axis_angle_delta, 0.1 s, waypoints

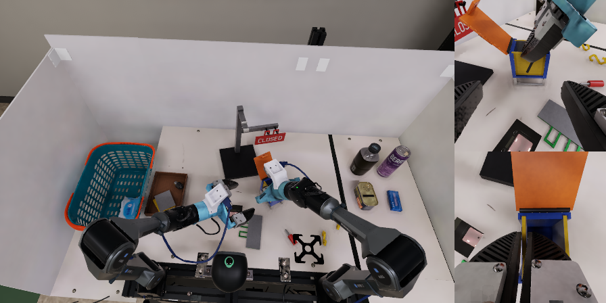R 297 -90 102, 46 27 -85, 51 -86 0, 7. L 246 6 117, 48 -80 -35, -86 -52 0, 96. Camera -142 44 952, 57 2 -82, 6 -100 1

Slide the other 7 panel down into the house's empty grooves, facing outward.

right position: 0.0 0.0 0.0; rotation: -0.11 0.75 -0.65 0.7; gripper: 1.5
left position: 0.0 0.0 0.0; rotation: 0.25 -0.31 -0.92 0.5; gripper: 9.7
